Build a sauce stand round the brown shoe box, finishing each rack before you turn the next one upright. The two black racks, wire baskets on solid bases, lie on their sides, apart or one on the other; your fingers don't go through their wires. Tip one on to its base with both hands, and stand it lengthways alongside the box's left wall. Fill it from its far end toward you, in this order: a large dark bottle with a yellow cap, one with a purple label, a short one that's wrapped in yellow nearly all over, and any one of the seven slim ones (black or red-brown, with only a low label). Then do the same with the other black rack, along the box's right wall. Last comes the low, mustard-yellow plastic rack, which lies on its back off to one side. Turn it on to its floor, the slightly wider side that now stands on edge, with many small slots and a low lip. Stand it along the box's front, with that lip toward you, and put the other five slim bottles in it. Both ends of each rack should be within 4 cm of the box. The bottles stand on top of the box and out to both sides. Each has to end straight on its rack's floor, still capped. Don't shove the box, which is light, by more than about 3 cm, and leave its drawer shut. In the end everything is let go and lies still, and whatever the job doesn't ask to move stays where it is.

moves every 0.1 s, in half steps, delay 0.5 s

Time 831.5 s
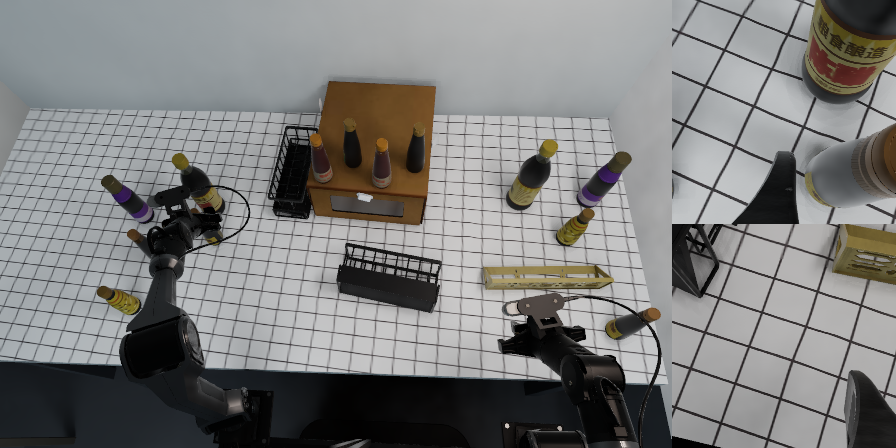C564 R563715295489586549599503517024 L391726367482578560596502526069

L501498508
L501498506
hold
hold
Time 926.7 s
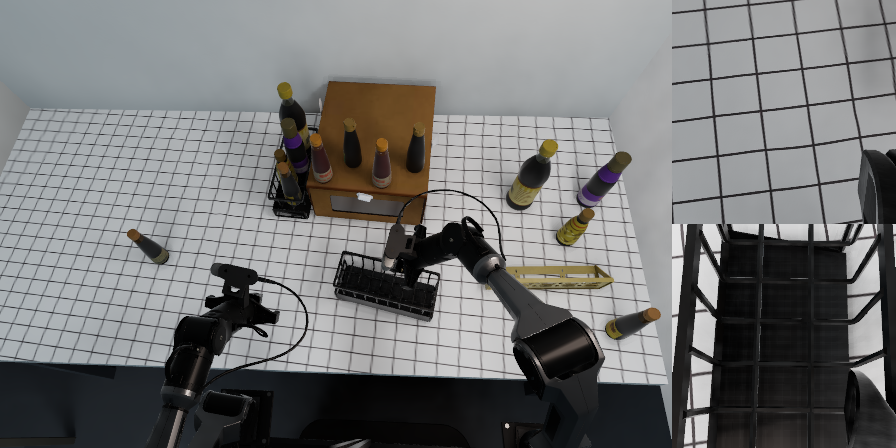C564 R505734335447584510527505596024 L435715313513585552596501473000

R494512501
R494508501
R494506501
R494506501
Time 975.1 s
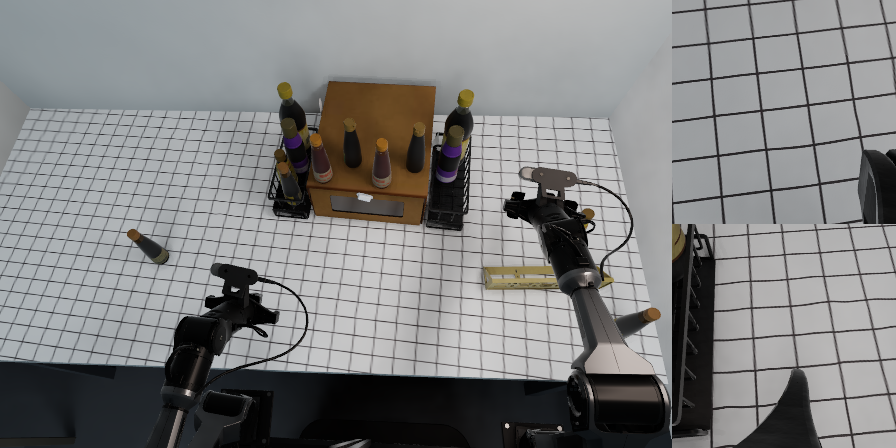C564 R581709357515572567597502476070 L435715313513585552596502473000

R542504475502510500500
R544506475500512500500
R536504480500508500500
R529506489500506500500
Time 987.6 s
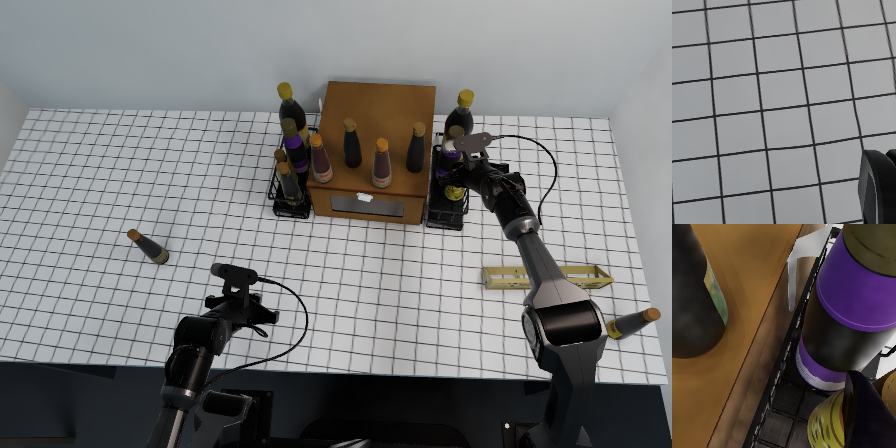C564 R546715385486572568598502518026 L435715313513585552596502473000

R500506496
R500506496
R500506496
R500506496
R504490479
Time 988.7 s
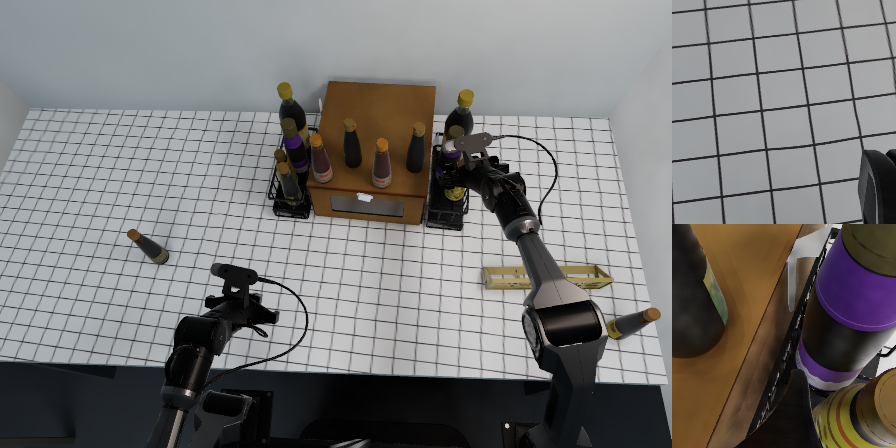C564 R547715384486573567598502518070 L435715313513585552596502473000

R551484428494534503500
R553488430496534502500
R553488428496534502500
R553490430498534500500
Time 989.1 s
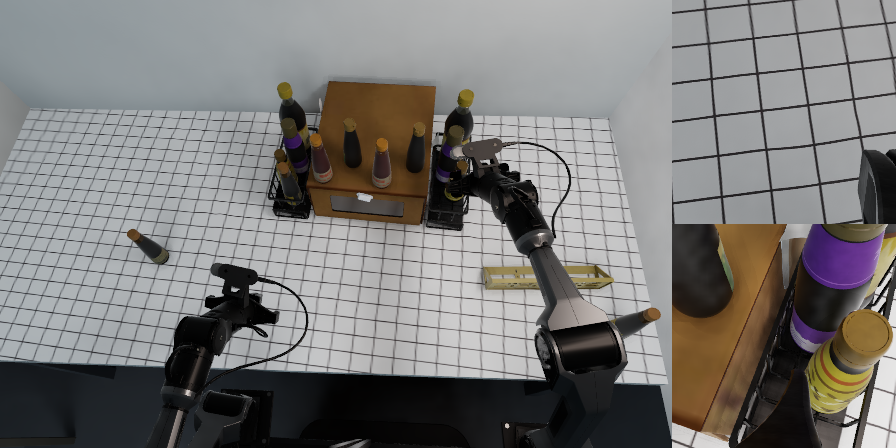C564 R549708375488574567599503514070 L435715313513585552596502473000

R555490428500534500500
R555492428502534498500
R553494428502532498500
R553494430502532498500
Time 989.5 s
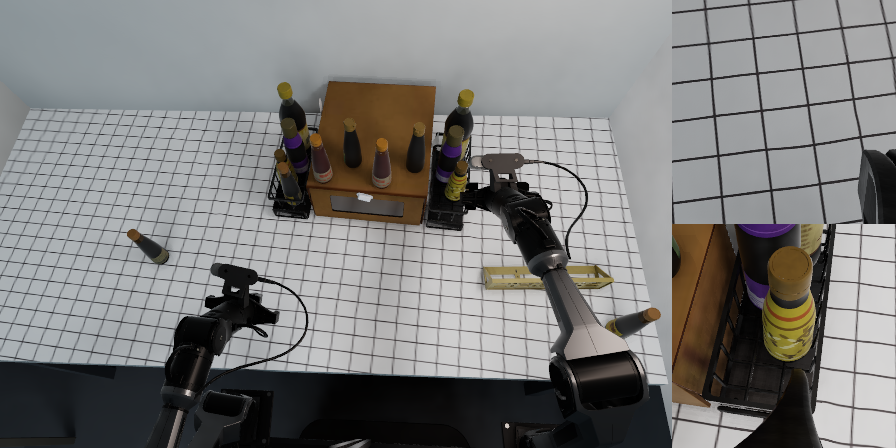C564 R557705363499576565600504497070 L435715313513585552596502473000

R551496430502532498500
R553498428502530496500
R553498428502530496500
R555500428501530494500
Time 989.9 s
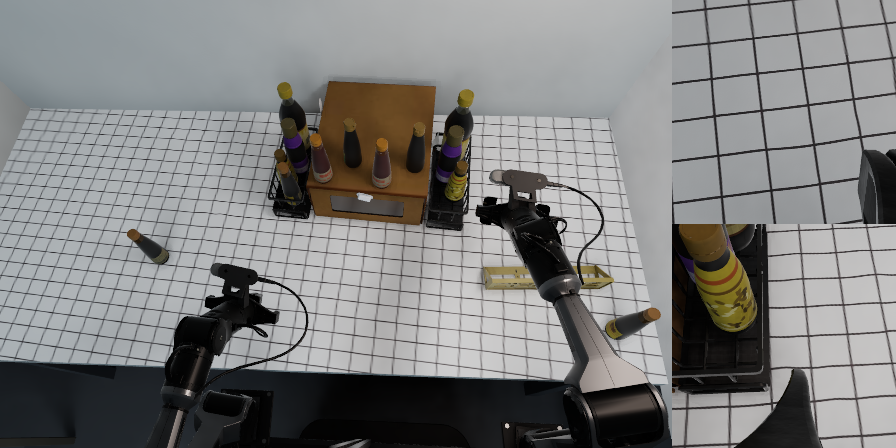C564 R565705352511576564597504478070 L435715313513585552596502473000

R555500428501532494500
R557502428501532494500
R557502428501532494500
R559504427501534494500
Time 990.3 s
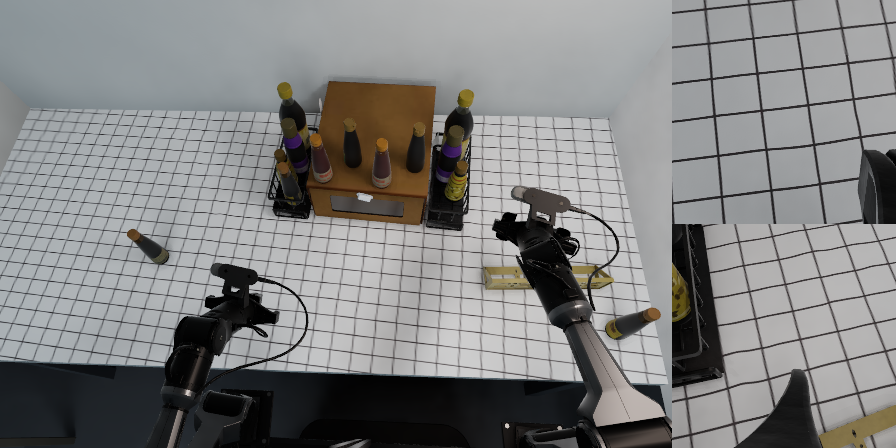C564 R573705341523576561592503462070 L435715313513585552596502473000

R559506427499534494500
R561506427499536494500
R559506427501536494500
R559506427501538494500
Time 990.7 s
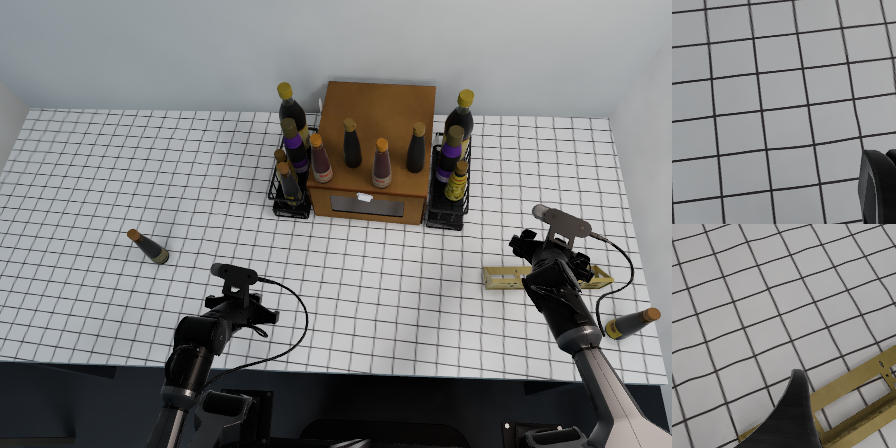C564 R581705330535575557585501447070 L435715313513585552596502473000

R561508427503540494500
R561508427503542492500
R561508427503542492500
R543504449503530494500
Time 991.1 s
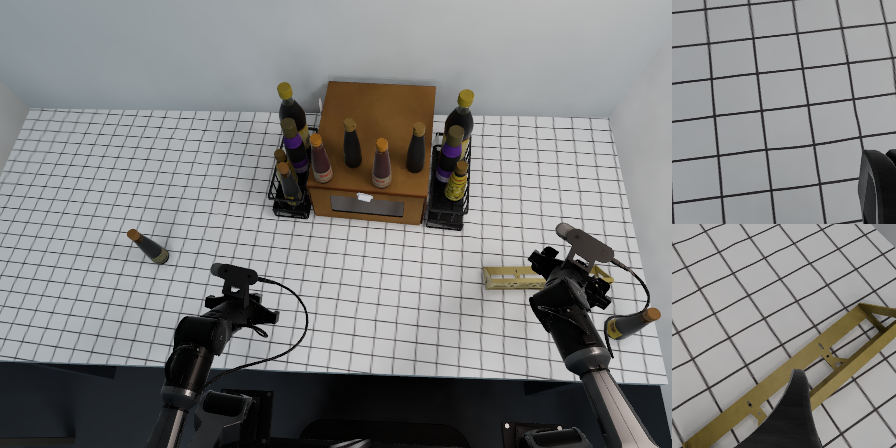C564 R590707319546574549574499432070 L435715313513585552596502473000

R539504454503528494500
R536504458505526493500
R537504456505526493500
R530502465503520494500
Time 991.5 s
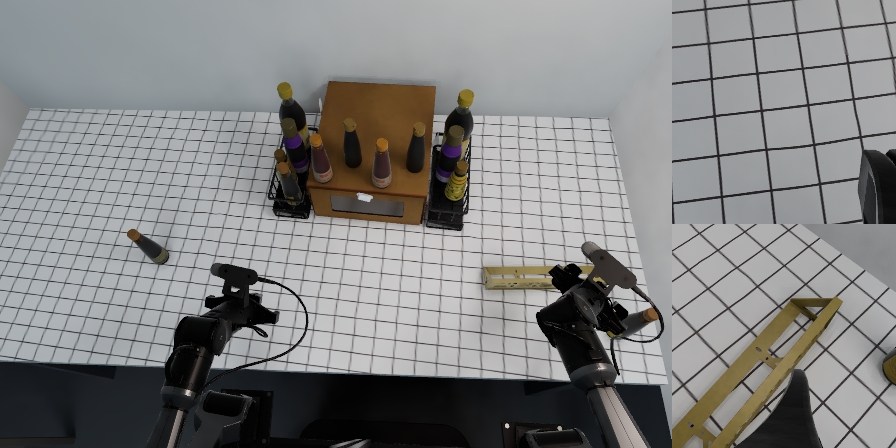C564 R598708309557572540558499419070 L435715313513585552596502473000

R527504475502516496500
R526504481502514496500
R524506483502512496500
R523508486502510496500
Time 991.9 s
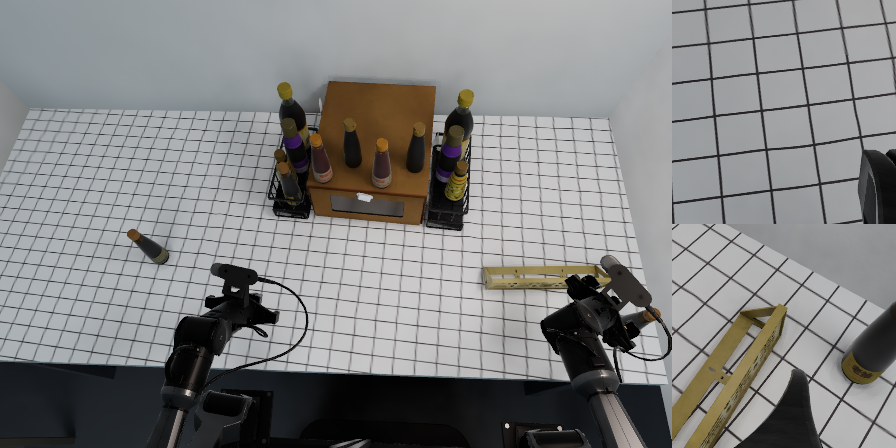C564 R604710302564570532545499411070 L435715313513585552596502473000

R519510490502508496500
R519510492500506496500
R517510494500506496500
R515510494
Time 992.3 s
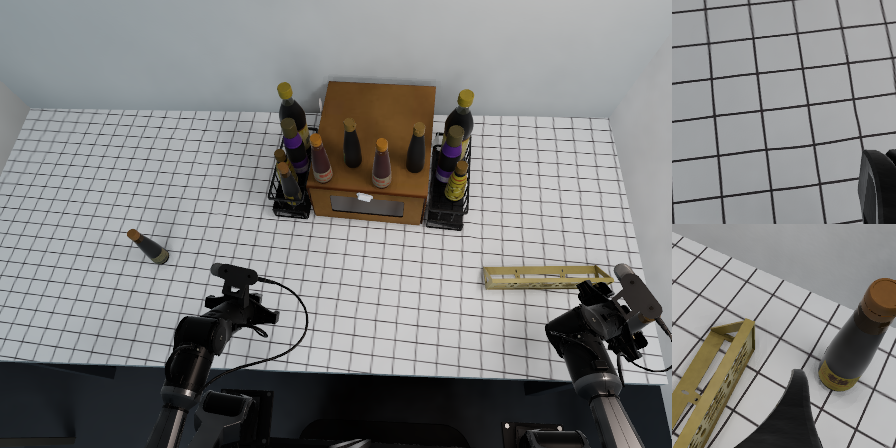C564 R608711298568568527537501407070 L435715313513585552596502473000

R510508497
R506506499
R504504500
R502504500
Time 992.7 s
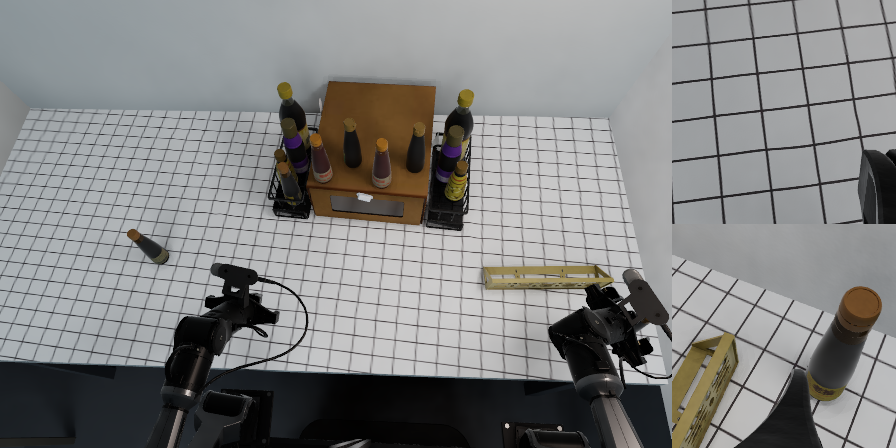C564 R611711296570567524532501405070 L435715313513585552596502473000

R502504500
R502504500
hold
hold
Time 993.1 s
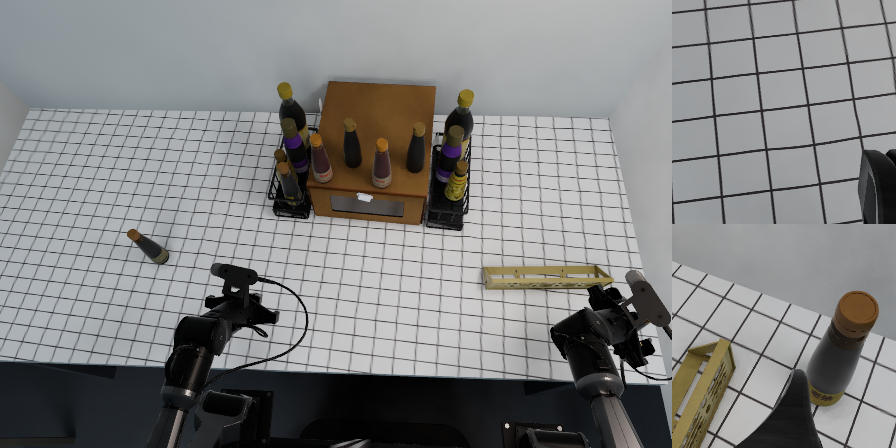C564 R612712296571566524531502405070 L435715313513585552596502473000

hold
hold
R519516506
R538530512
R548540517
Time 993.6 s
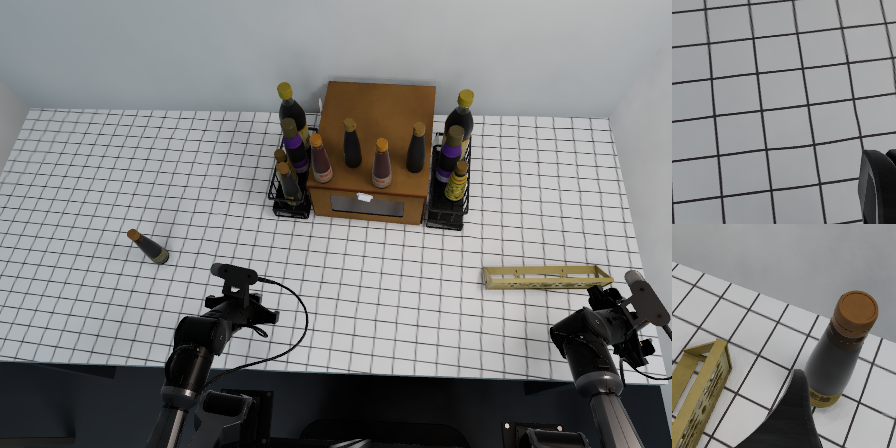C564 R613713296571566523531501405070 L435715313513585552596502473000

R544540517
R538534516
R525520509
R521516508
R519514506
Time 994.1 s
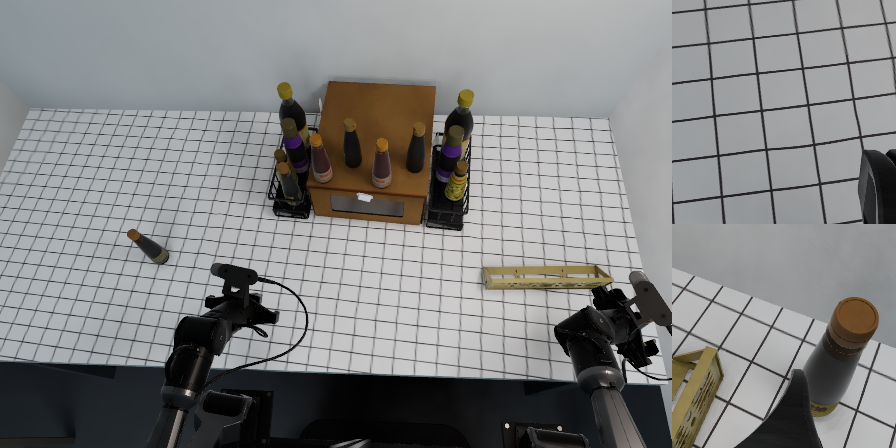C564 R616716296572566522529500404070 L435715313513585552596502473000

R519514506
R517512504
R515510504
R515510504
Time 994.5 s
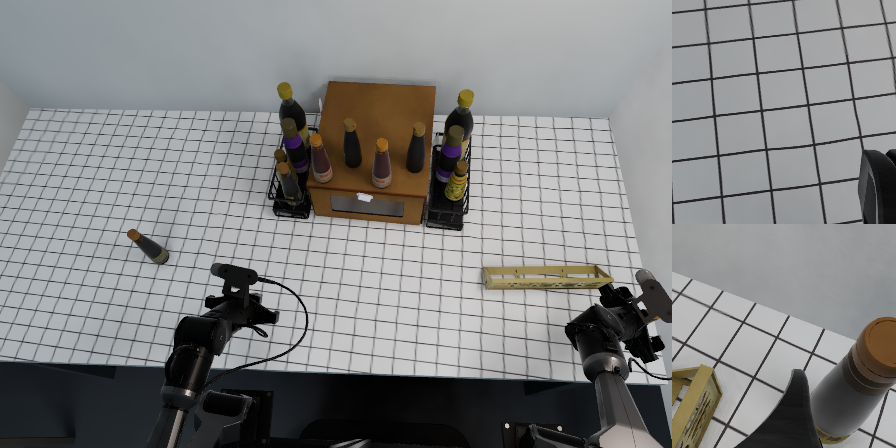C564 R622721299571566523531500405070 L435715313513585552596502473000

R515510504
R512510503
R508506503
R504502502
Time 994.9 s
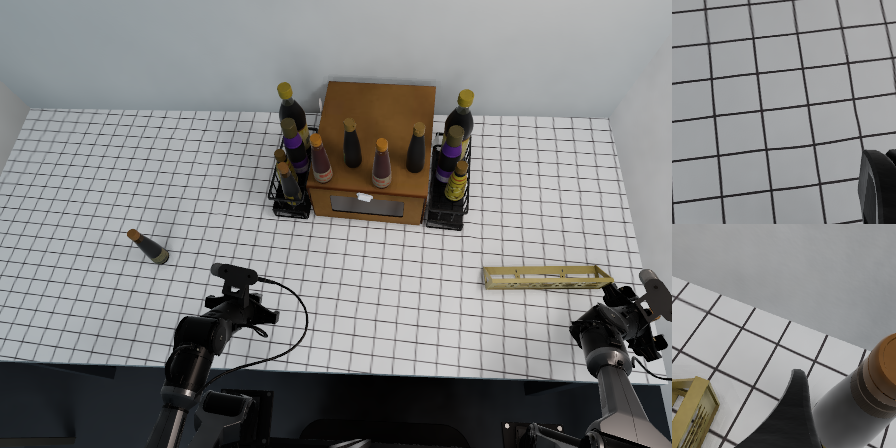C564 R625724300571566523531500405070 L435715313513585552596502473000

hold
hold
hold
R502498498502502500460
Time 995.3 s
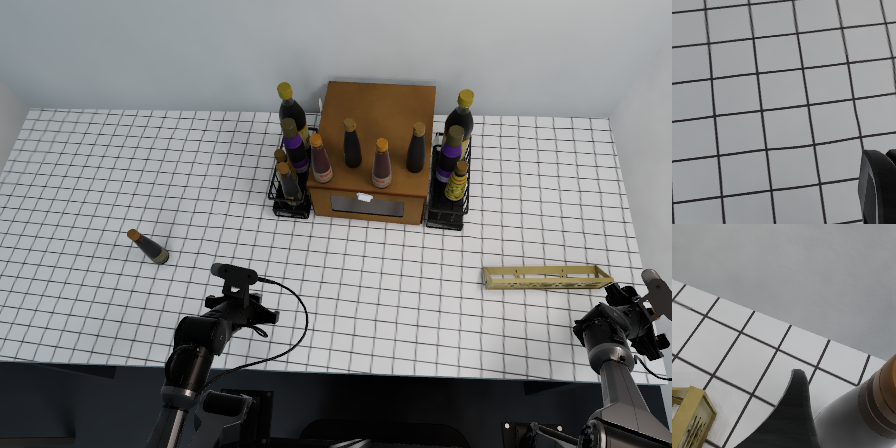C564 R627726300571566523531500405070 L435715313513585552596502473000

R502498498502502500460
R500498500502500500460
R500498500502500500464
R500498500500500500475
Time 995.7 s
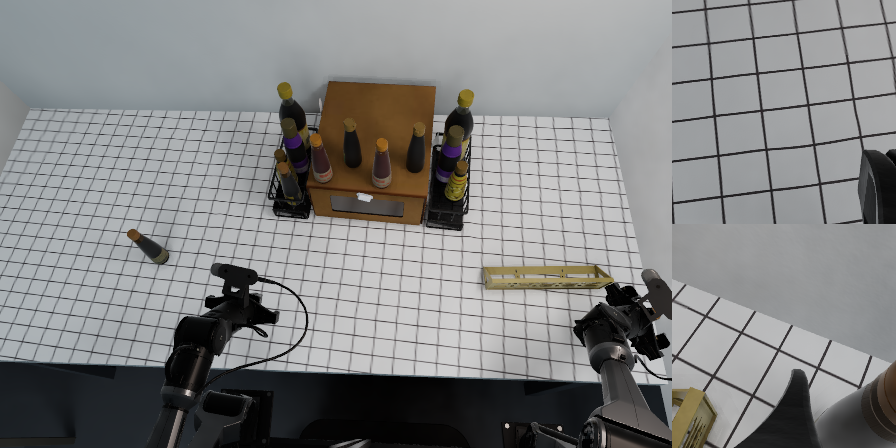C564 R627726300571566524531500405070 L435715313513585552596502473000

R500498500500500500476
R500498500500500500476
hold
R496472502502498500490
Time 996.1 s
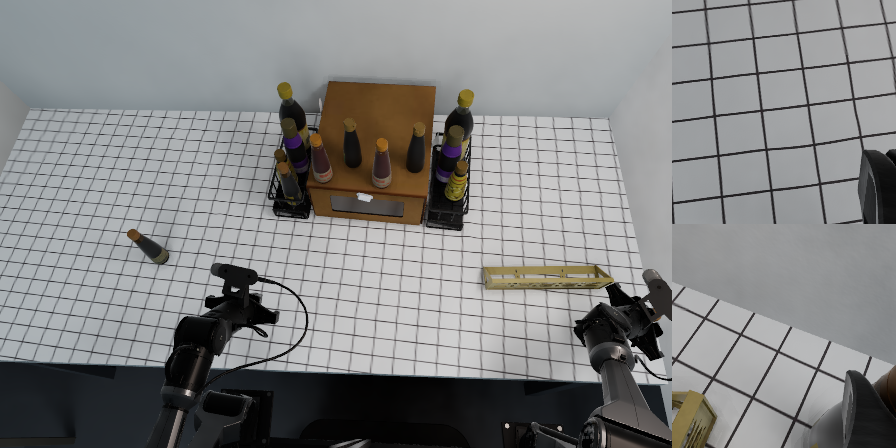C564 R628726300571566524530501405026 L435715313513585552596502473000

R492444505504498500490
R480426520504490498490
R471416533504486496490
R458424543502480496490
R451430548500476496490
R445438550502474498490
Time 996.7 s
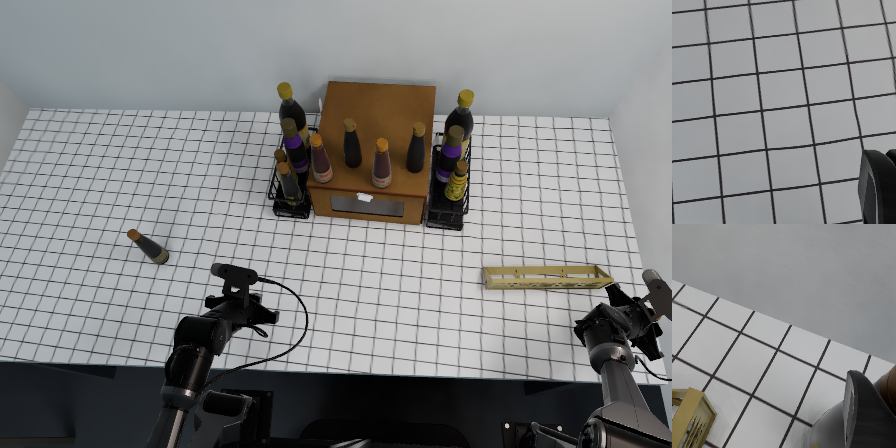C564 R627725300570567524531501405025 L435715313513585552596502473000

R441442553502474498490
R439444553502474498490
R437446553502474496490
R437448553504474496490
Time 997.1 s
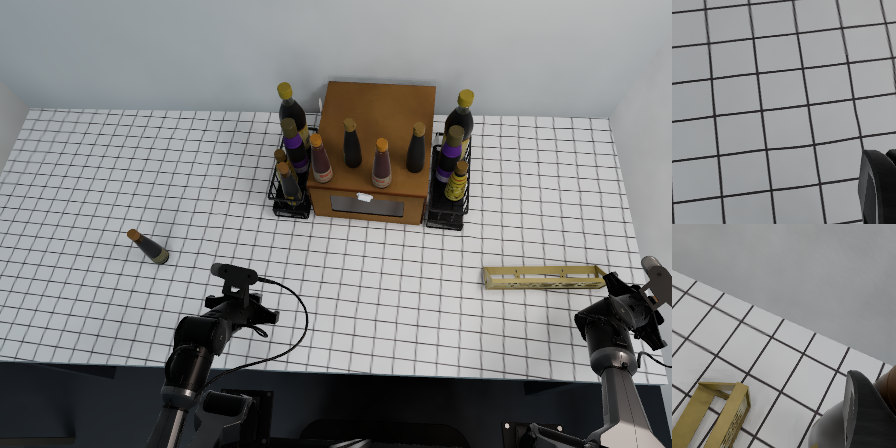C564 R622715305568567530538502408025 L435715313513585552596502473000

R437450553504474498490
R436454555504476498490
R436456555504476498490
R434462557502476498490
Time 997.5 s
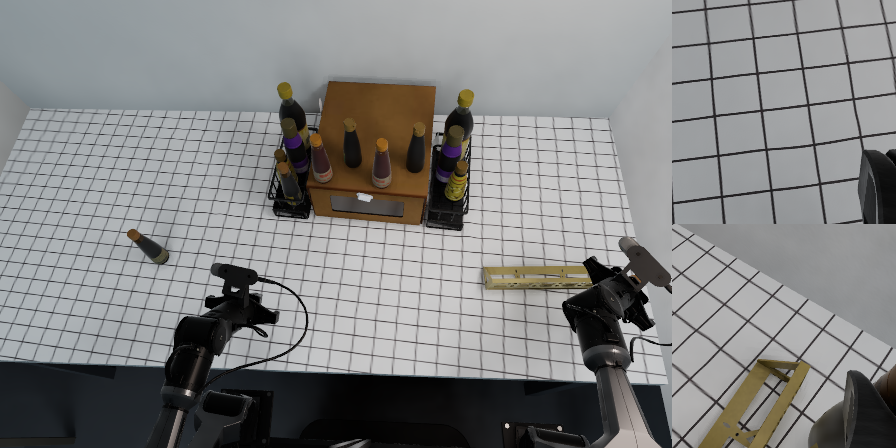C564 R612709313563567539551501414025 L435715313513585552596502473000

R436466557502476498490
R434468559502478498490
R434468559502478498490
R434468561502478498490
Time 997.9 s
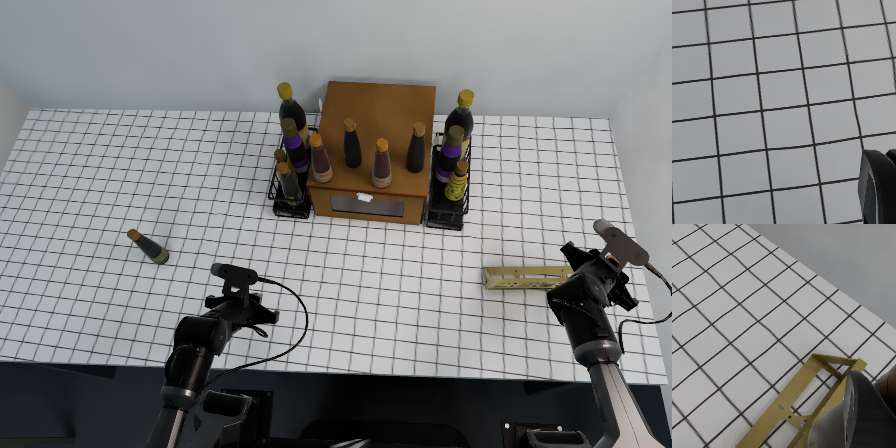C564 R602703321558566548563502422025 L435715313513585552596502473000

R434470561502478500490
R432472562502478500490
R432472562502478500490
R432472562502478498490
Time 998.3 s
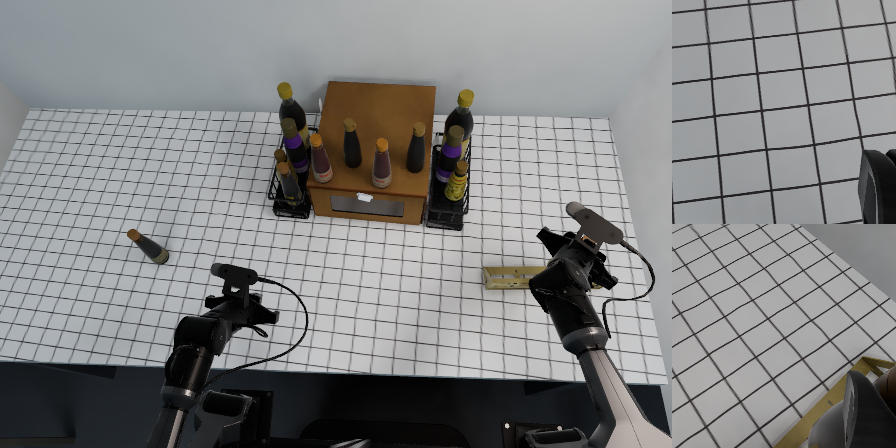C564 R592699330551566555572502430025 L435715313513585552596502473000

R432472562502478498490
R432474562502478500490
R432474562502478500490
R432476562502478500490
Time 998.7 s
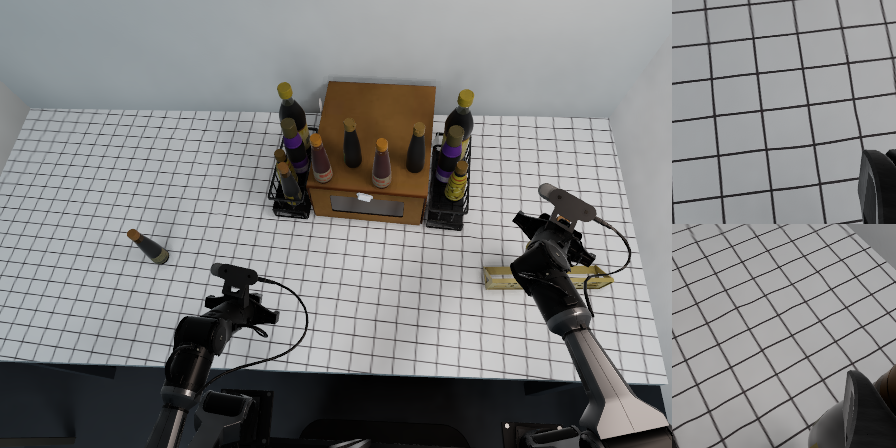C564 R581696340545566560579503439025 L435715313513585552596502473000

R430476562504476500490
R428476560504476500490
R428474560504474500490
R424474562504472500490
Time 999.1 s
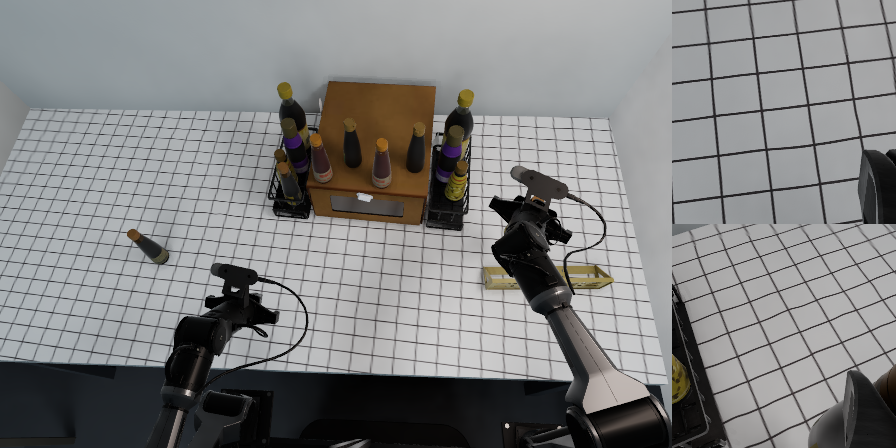C564 R571694349537566565585502448025 L435715313513585552596502473000

R424476562504470500490
R444480544504478500490
R448482538506480499490
R450480538506480499490
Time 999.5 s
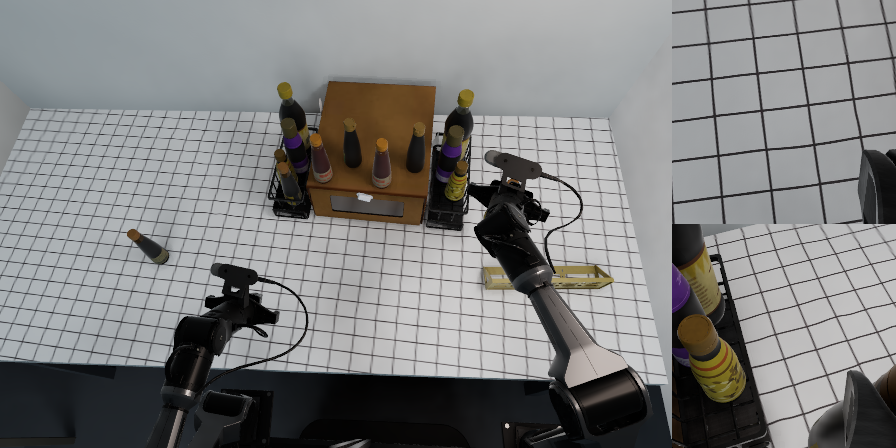C564 R561694359530567568591502458025 L435715313513585552596502473000

R448478538508478499490
R455478531508482501490
R461482526508484501490
R464482524508486501490
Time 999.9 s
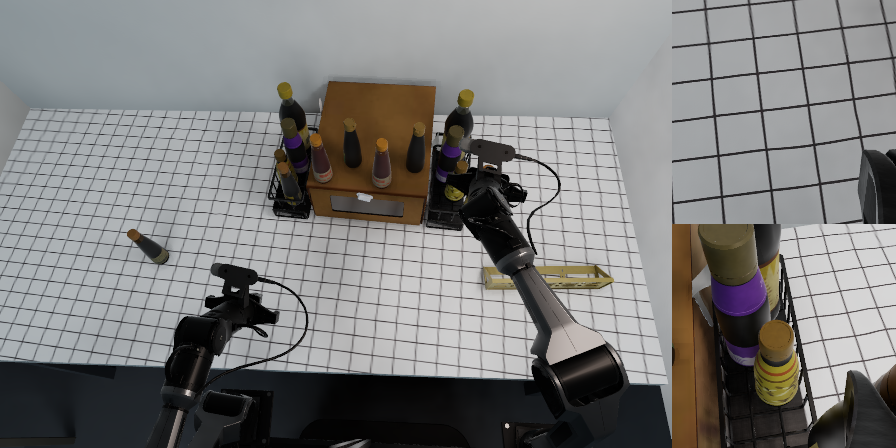C564 R552694366522568569595501469025 L435715313513585552596502473000

R466484522508486501490
R470482519508488501490
R470482519510488503490
R470480519510488503490
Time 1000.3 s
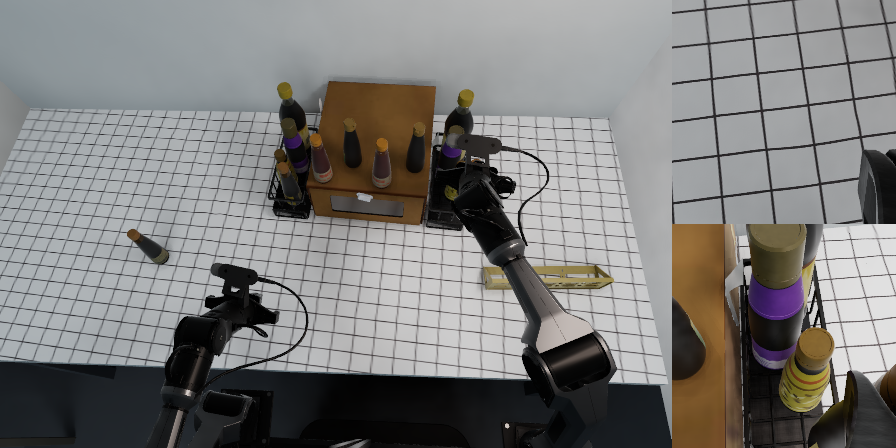C564 R547695371517569570597500476025 L435715313513585552596502473000

R470480519510488503490
R473478515508488501490
R477476513508490501490
R481472510510492501490
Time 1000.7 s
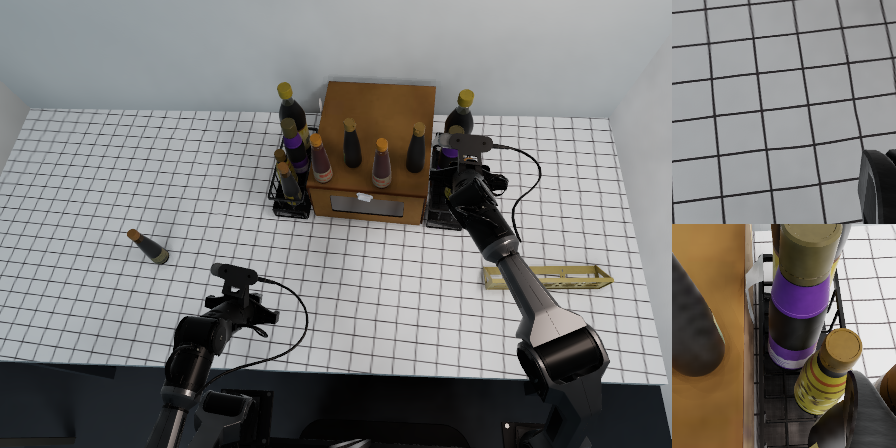C564 R544697373515569570598500480025 L435715313513585552596502473000

R483470508510494503490
R483470508510494503490
R485472508510496503490
R487474507508496503490
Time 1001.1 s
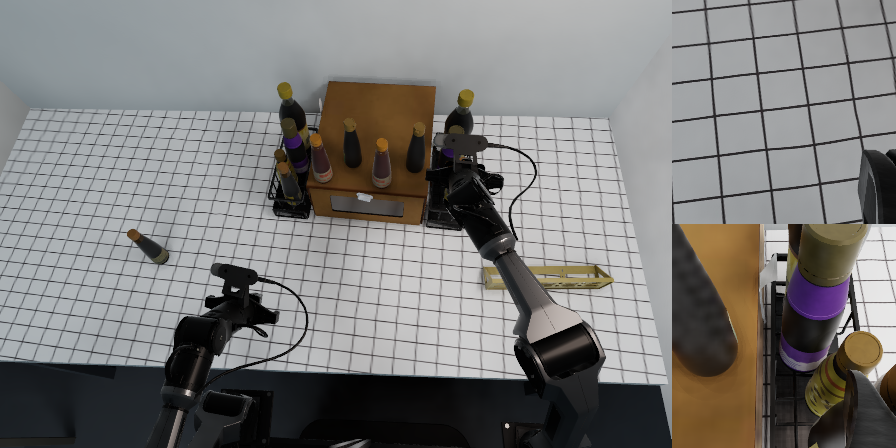C564 R542699374512569571599500483025 L435715313513585552596502473000

R492478505506498501490
R496486500
R498492500
R502496500
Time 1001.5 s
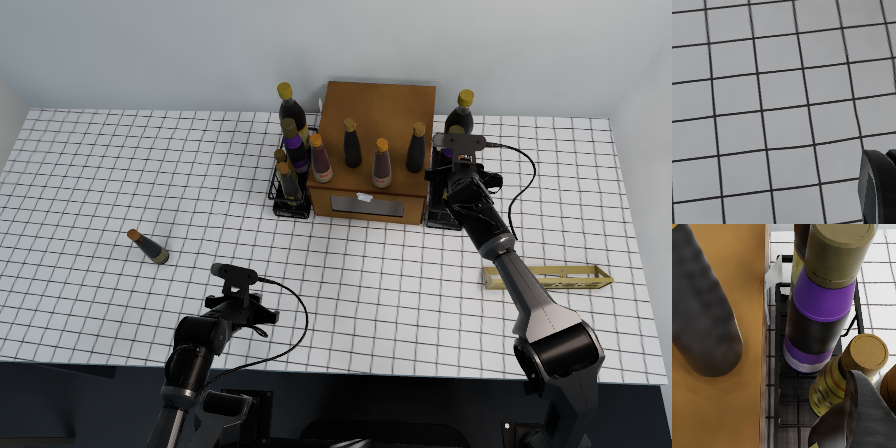C564 R541698375511569572599500484025 L435715313513585552596502473000

R504496500
R504498500
R502498500
hold
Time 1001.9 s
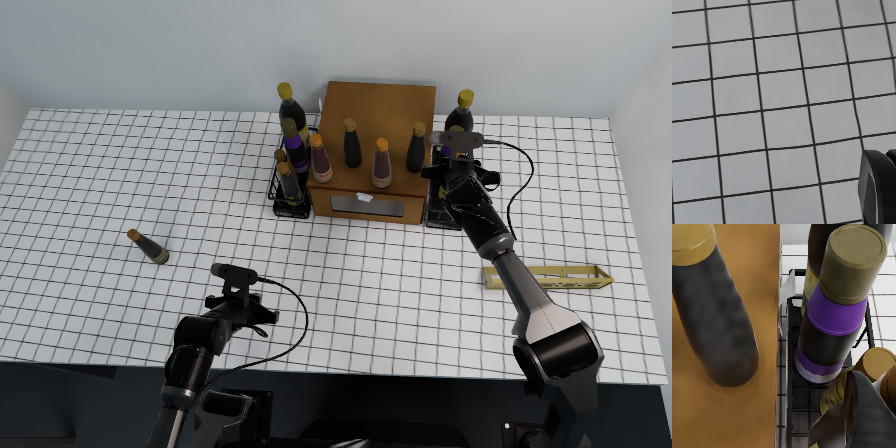C564 R539696376509567574599502486025 L435715313513585552596502473000

hold
R502516500
R500534500
R500552500
R500562502
R498546500
R496542500
R496544500
R496548500
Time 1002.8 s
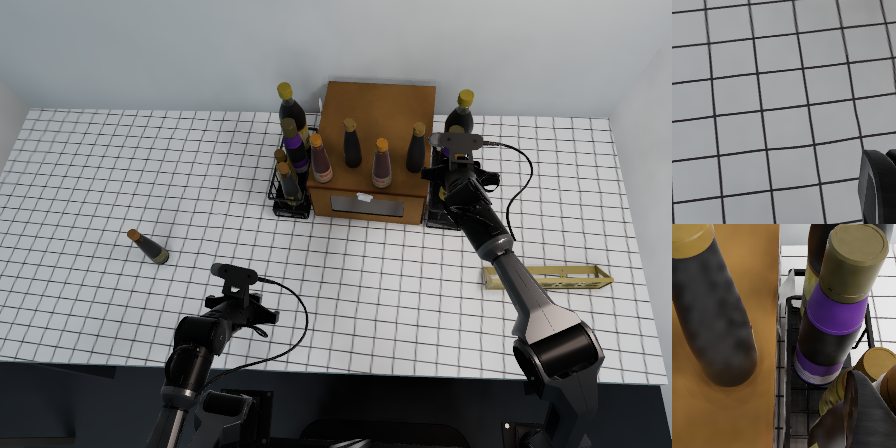C564 R540698376510566574599501486025 L435715313513585552596502473000

R496540498
R496540498
R496540498
R496542498
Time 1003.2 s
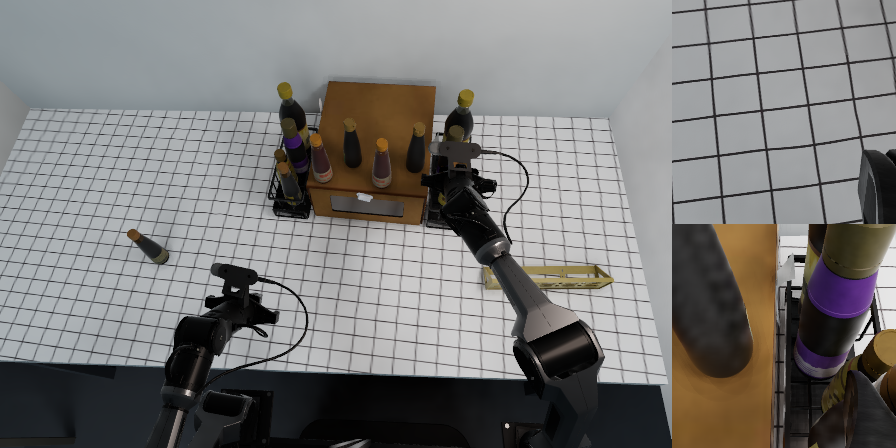C564 R540704376510566575599501486025 L435715313513585552596502473000

R496544498
R496544498
R496542498
R496538498
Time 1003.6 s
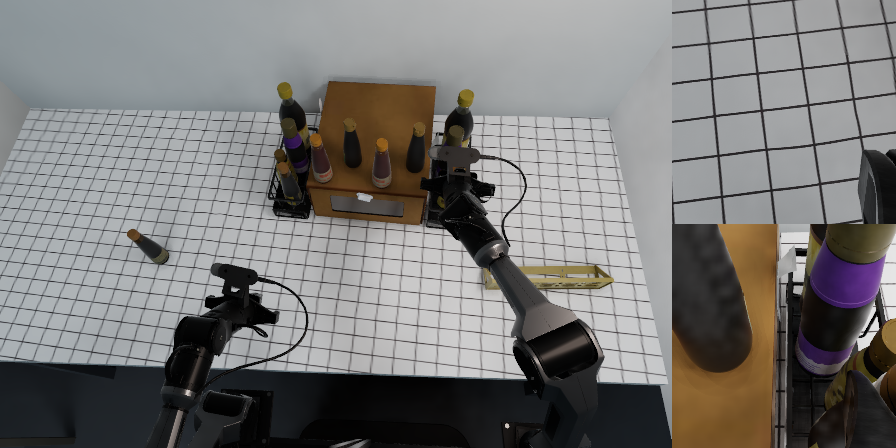C564 R540707376510565575599502486025 L435715313513585552596502473000

R498532498
R498528496
R498526496
R498526496
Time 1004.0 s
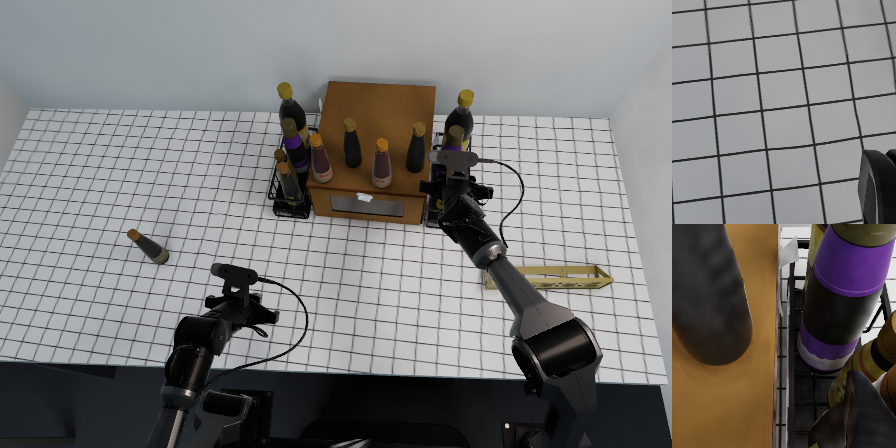C564 R540710376510565576599502486025 L435715313513585552596502473000

R498524496
R500520498
R500514498
R500506498
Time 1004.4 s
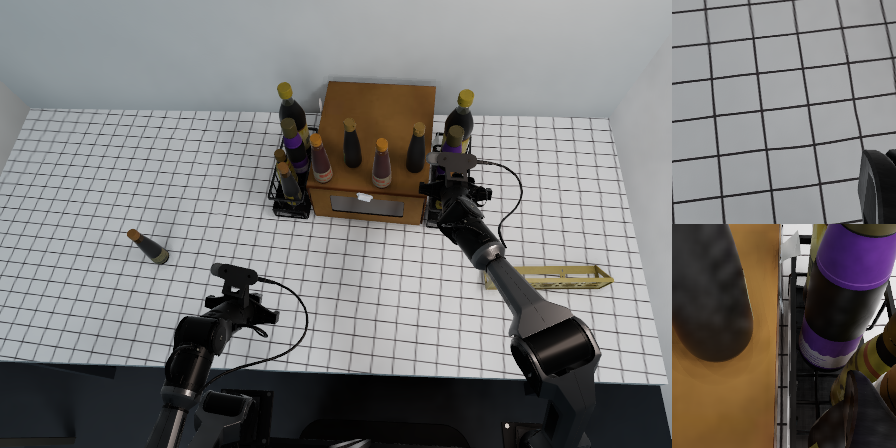C564 R540711376510565576599502486025 L435715313513585552596502473000

hold
hold
R500502500500500500516
R500502500500500500516
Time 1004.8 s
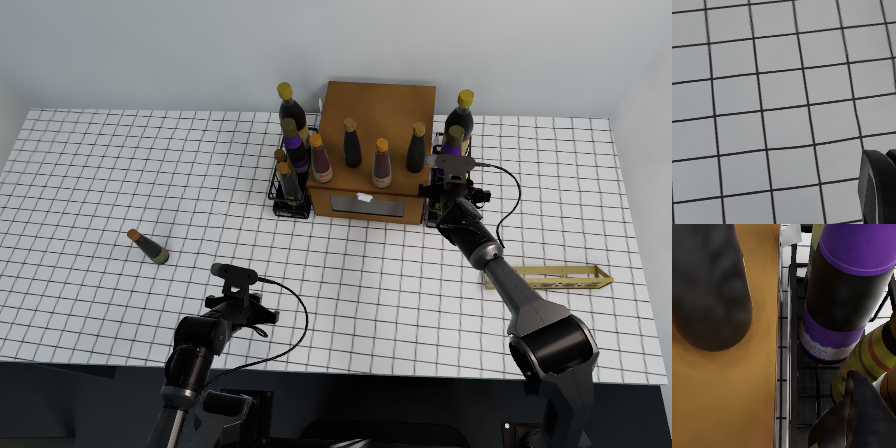C564 R539714376510566575599501486025 L435715313513585552596502473000

R500502500500500500514
R502504498
R502504498
R502504498
hold
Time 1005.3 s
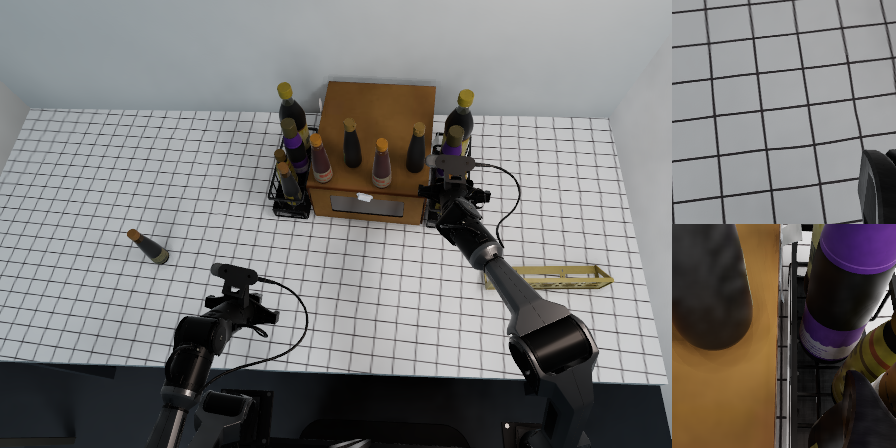C564 R539714376510566575599501486032 L435715313513585552596502473000

R498486480
R496470460
R503464449496500500500
R512462446494502499500
R536480446486502498500
R558498445479502496500
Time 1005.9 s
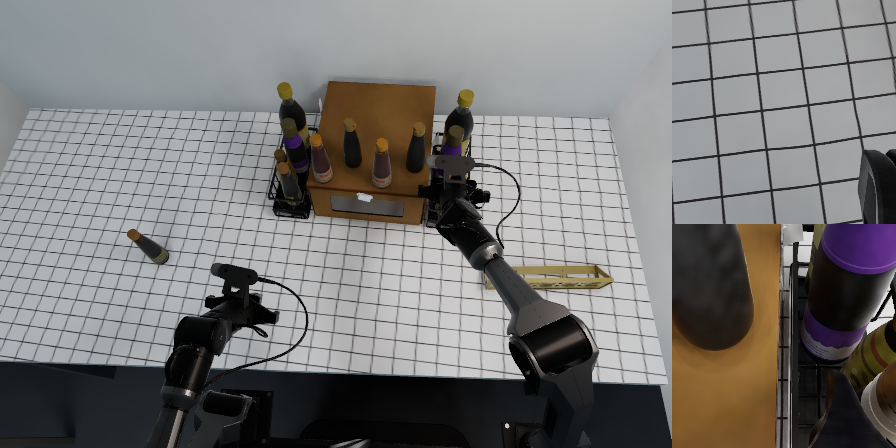C564 R539714376510566575599501486040 L435715313513585552596502473000

R575514450475500497500
R581520453474500499500
R582522455474500499500
R580522455474500501500
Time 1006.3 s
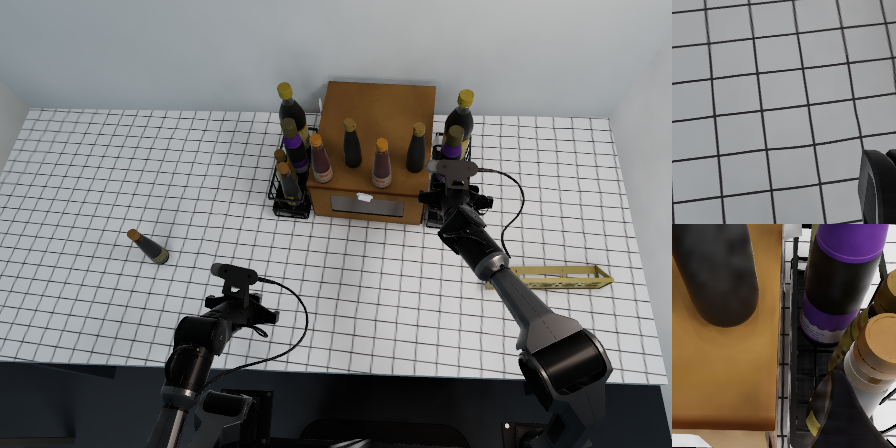C564 R539709369509567574599502487040 L435715313513585552596502473000

R578524455476500501500
R578524457476498501500
R576524458478498500500
R576524460478498502500
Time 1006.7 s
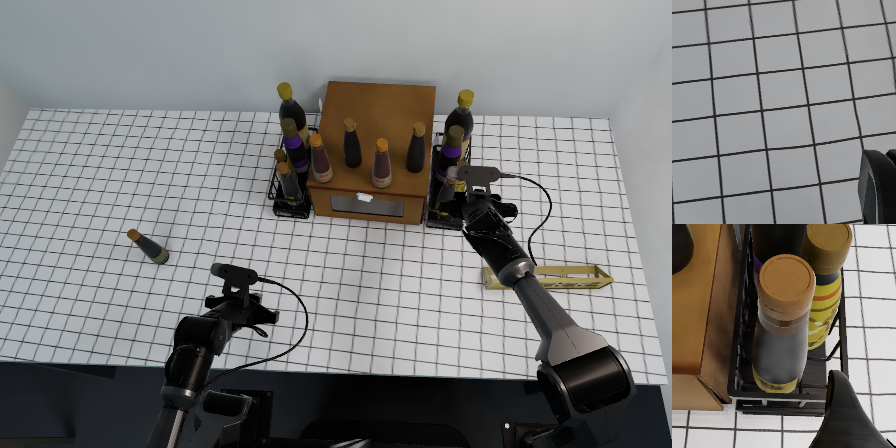C564 R550710361509575566599499487040 L435715313513585552596502473000

R576524460478500502500
R576524462478500502500
R574524462478498502500
R575524464480498502500
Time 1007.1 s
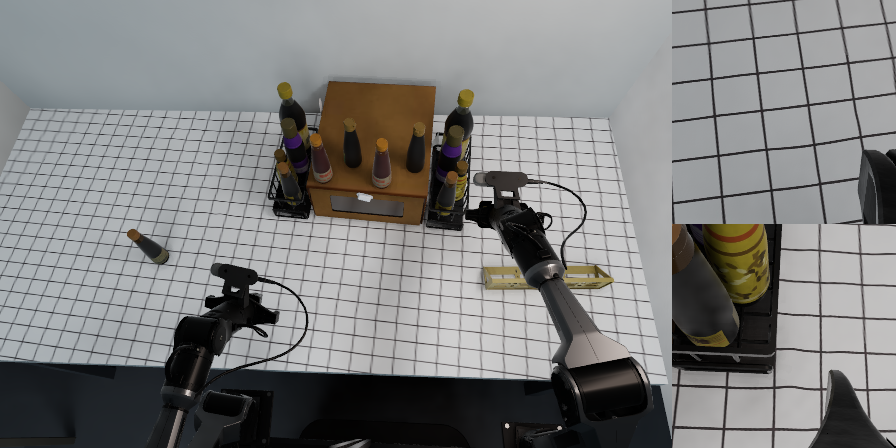C564 R562714355509583556599497488040 L435715313513585552596502473000

R575528464478498504500
R575532466478498504500
R575536466476498505500
R575534468476498505500
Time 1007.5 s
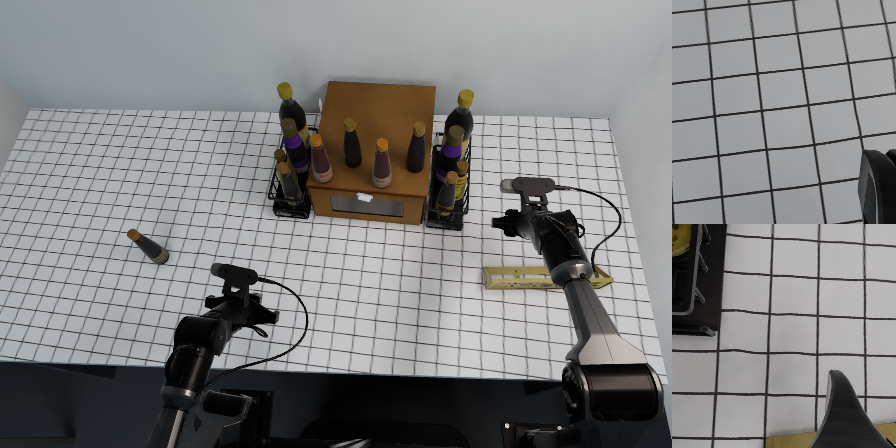C564 R575717350509588546599497488040 L435715313513585552596502473000

R575530470478498504500
R575530470479496506500
R573530470479496506500
R571530470479496508500
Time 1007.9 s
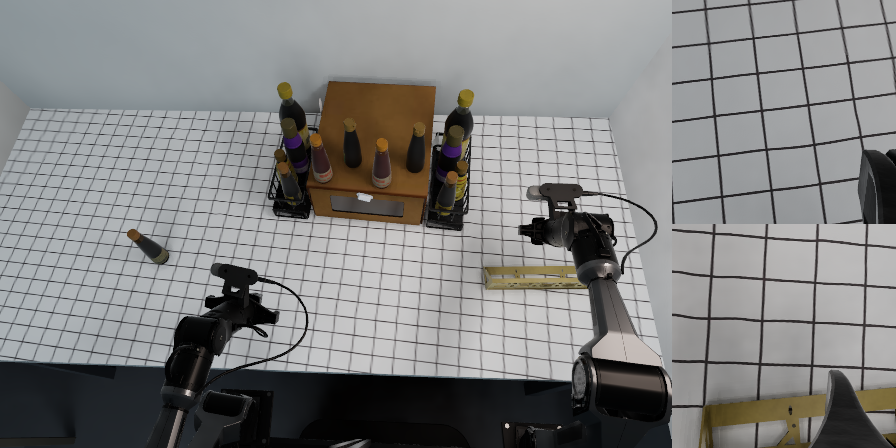C564 R588721344508593537599496489040 L435715313513585552596502473000

R571532470479494508500
R571532470479494508500
R546524479485496508500
R538524480487496509500
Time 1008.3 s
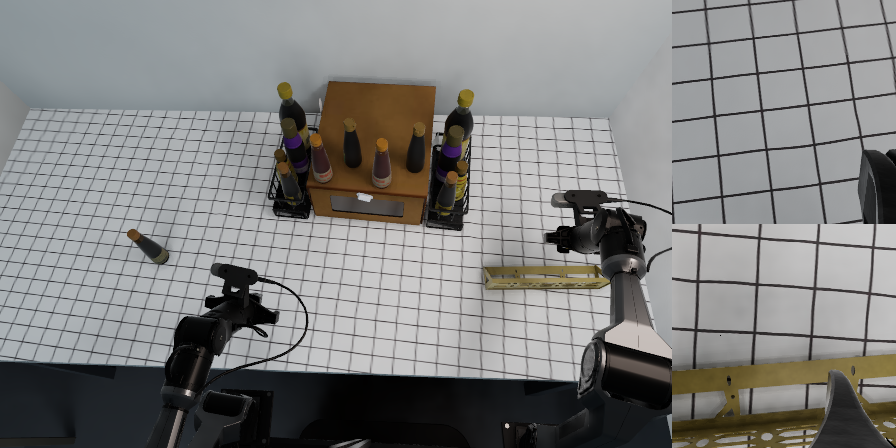C564 R601725339507596526599496490040 L435715313513585552596502473000

R534524482489496509500
R538524482491496509500
R527520485493496507500
R519520490495496507500
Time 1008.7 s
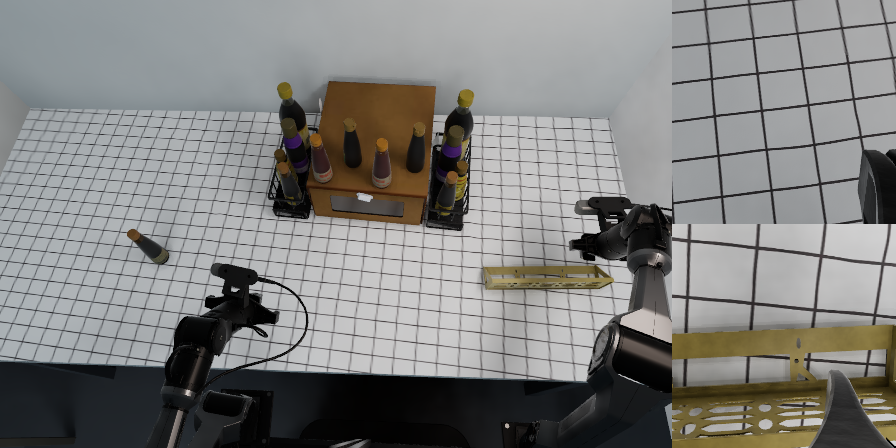C564 R613730335504599516600497493040 L435715313513585552596502473000

R513520495495498507500
R512522495495498507500
R510520495497498506500
R510520495497498506500
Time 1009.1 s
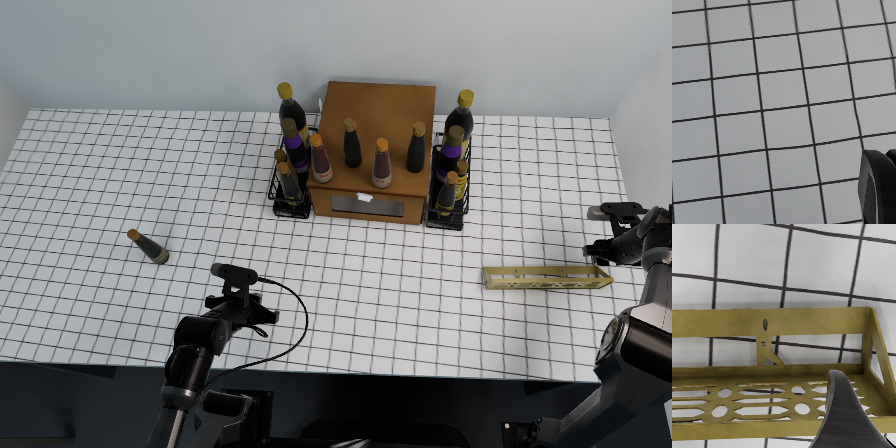C564 R620733332501599511600499495040 L435715313513585552596502473000

R510518497497498506500
R510518497497500506500
R508516497
R504510498
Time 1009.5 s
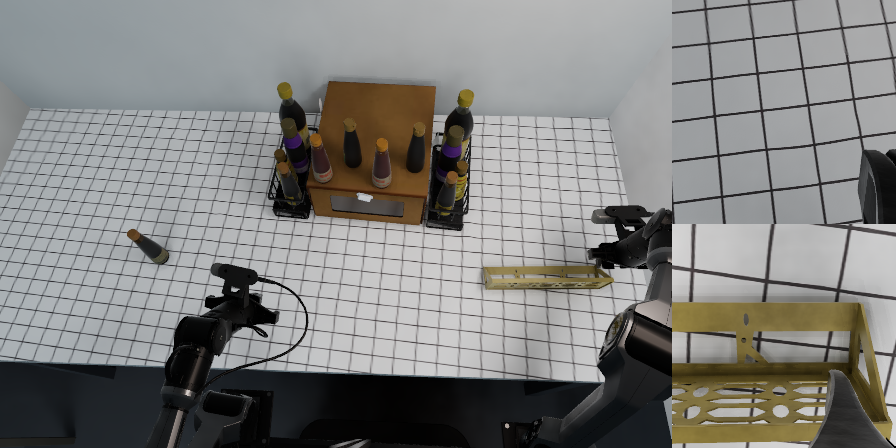C564 R622736332500600509600500496040 L435715313513585552596502473000

R500506498
R498504498
R498504498
R498504498
